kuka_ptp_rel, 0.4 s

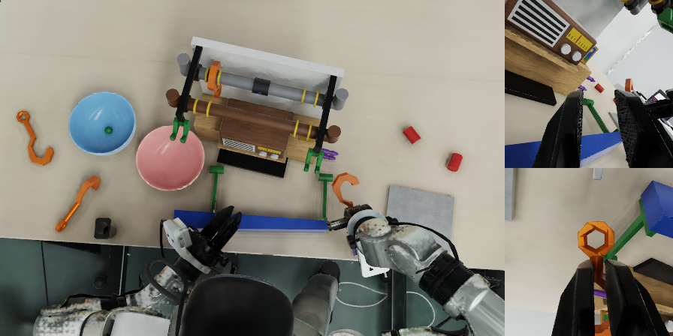R joints -100 -92 100 -36 -58 -36 33, 248 -165 88, 44 10 -89, -38 92 -8, 9. L joints 0 56 -66 -32 -53 -47 15, 207 48 117, 85 -52 9, -44 -60 67, 24. Camera 77 -5 940, 26 3 -97, 13 -99 0

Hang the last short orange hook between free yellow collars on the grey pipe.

R: PTP_REL {A1 -0.59, A2 5.87, A3 -0.96, A4 -1.95, A5 -12.28, A6 -2.07, A7 -4.11}
R: GRIP(0.0)
L: GRIP(23.6)
